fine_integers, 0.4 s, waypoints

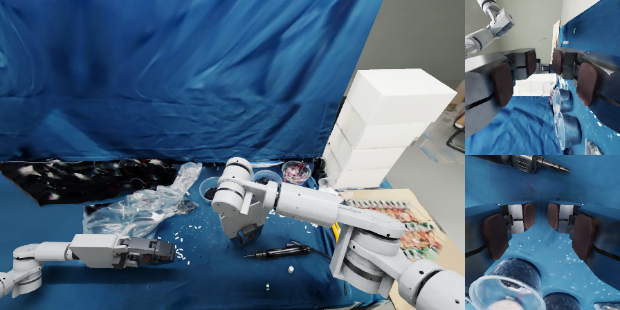R 452 -73 14, 4 -11 -99, -34 93 -12, 31. L 345 178 148, 1 -100 -1, 0 1 -100, 36. Base. Camera 58 1 864, 72 -1 -70, 0 -100 2
45154,-7295,1450,-5390,30653,-1782,3063,34520,17758,14843,-15,22229,-22099,3650,0,0,0

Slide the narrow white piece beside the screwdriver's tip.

45228,-7382,1051,-5367,30666,-1798,3035,34520,17760,14844,-17,22233,-22090,3575,-10,-9,2
